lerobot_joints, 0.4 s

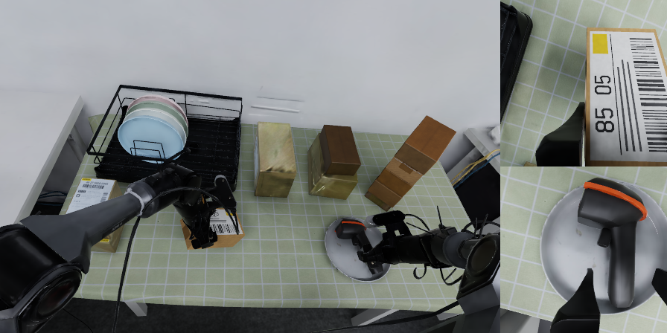R joints -38 97 -33 40 22 -84, 245 -423 60, 32 7 -95, 16 -99 -2, 70. L joints -37 115 -83 -9 50 39, 320 7 104, 5 -18 -98, -97 -24 0, 78. Camera 0 4 765, 60 -16 -79, -12 -99 11
{"right_j1.pos": -37.7, "right_j2.pos": 96.9, "right_j3.pos": -32.9, "right_j4.pos": 40.1, "right_j5.pos": 22.4, "right_j6.pos": -83.8, "right_grip.pos": 71, "left_j1.pos": -37.0, "left_j2.pos": 115.4, "left_j3.pos": -82.6, "left_j4.pos": -8.8, "left_j5.pos": 50.4, "left_j6.pos": 39.0, "left_grip.pos": 78}

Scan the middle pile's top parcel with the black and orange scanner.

{"right_j1.pos": -35.7, "right_j2.pos": 103.9, "right_j3.pos": -32.4, "right_j4.pos": 57.0, "right_j5.pos": 16.3, "right_j6.pos": -100.1, "right_grip.pos": 70, "left_j1.pos": -37.0, "left_j2.pos": 115.4, "left_j3.pos": -82.6, "left_j4.pos": -8.8, "left_j5.pos": 50.4, "left_j6.pos": 39.0, "left_grip.pos": 37}
